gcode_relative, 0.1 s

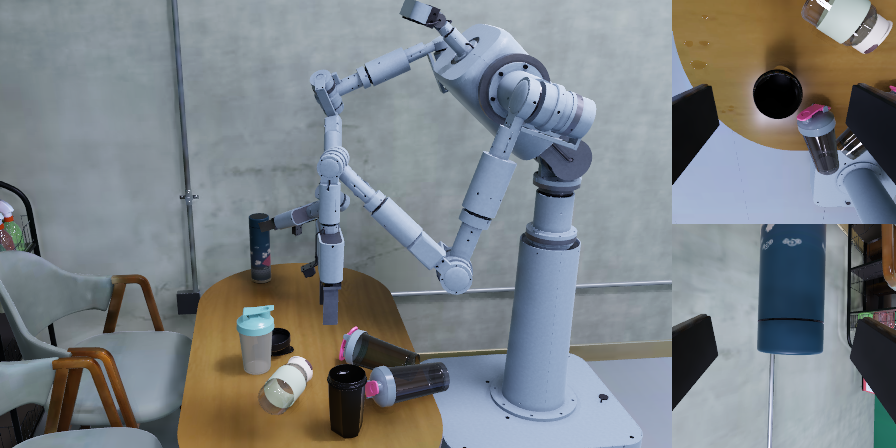R 545 -360 214, 62 -67 -42, 73 68 -1, 88. L 454 412 297, 2 2 -100, -2 -100 -2, 88. Camera 590 1770 985, -10 -93 -34, -99 11 0

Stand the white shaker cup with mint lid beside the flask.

T1 G91 G1 X-1.0 Y3.7 Z2.7 A0.2 B0.0 C0.2 S88.0
T2 G91 G1 X0.0 Y0.0 Z0.0 A0.0 B0.0 C0.0 S87.7
